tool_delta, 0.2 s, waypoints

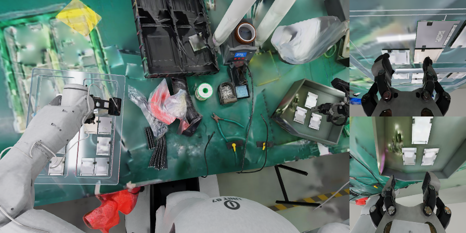R 760 828 94, 0 100 0, 95 0 -31, 75. L -202 934 96, 0 100 0, -5 0 -100, 79. Camera 970, 15 99 8, 99 -15 0

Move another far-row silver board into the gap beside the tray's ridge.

R500500500500500500501 L496487499501500500499
